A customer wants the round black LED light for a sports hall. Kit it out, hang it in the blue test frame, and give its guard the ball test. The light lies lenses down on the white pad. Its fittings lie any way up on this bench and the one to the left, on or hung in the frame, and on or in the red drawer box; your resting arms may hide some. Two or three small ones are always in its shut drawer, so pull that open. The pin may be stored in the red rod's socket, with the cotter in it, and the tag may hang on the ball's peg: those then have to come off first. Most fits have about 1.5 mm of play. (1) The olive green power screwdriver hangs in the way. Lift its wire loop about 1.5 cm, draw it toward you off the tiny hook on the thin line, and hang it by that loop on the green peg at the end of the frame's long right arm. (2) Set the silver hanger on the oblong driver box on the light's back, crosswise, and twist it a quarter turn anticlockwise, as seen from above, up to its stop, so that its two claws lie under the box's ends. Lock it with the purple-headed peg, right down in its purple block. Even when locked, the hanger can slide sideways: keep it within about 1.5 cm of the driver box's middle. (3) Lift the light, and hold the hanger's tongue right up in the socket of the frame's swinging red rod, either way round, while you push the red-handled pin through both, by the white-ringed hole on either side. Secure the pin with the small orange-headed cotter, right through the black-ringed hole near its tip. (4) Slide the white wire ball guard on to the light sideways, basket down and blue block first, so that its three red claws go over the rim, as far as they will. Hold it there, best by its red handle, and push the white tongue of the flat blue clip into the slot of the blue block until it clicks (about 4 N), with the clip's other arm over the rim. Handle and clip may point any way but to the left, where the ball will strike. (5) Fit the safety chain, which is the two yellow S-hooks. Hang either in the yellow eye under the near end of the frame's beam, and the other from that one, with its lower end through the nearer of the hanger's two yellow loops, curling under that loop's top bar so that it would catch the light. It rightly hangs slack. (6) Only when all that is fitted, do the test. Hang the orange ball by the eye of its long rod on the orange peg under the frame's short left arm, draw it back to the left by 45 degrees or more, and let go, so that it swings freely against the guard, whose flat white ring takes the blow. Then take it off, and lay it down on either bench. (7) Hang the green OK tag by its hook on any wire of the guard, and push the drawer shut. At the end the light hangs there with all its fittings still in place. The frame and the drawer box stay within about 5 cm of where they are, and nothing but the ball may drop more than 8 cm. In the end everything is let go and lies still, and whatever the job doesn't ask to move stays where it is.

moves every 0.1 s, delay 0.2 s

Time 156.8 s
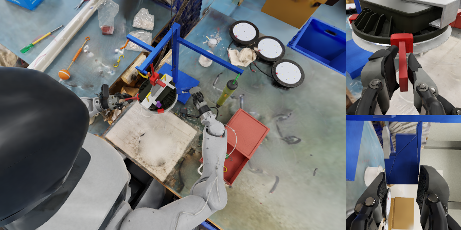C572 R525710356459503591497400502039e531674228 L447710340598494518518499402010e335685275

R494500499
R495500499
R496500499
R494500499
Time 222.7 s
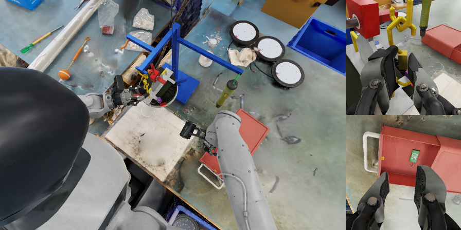C572 R538690278500600501547499588032e545612202 L473679334597496524524496403010e333674309

L500507500
L500508500
L500500500500500500491
hold
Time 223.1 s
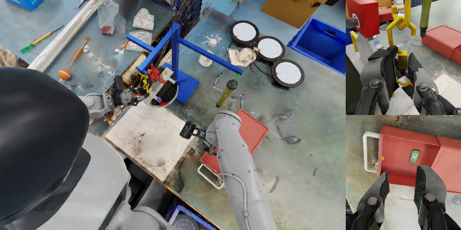C572 R538690278500600501547499588032e545612202 L473679334597495524524496403010e333674309

L500500500
hold
hold
L500500500500500500522
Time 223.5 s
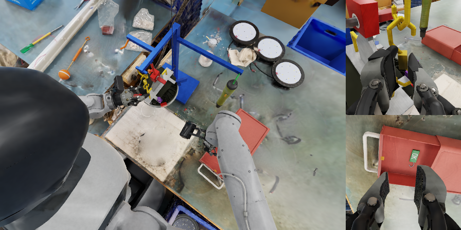C572 R538690278500600501547499588032e545612202 L473679334597495524523496403010e333674309

L500500500500500500522
L500500500500500500517
hold
hold
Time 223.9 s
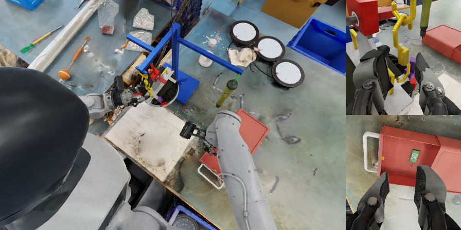C572 R538690278500600501547499588032e545612202 L473680334597496524524496403029e333674309

hold
hold
hold
hold
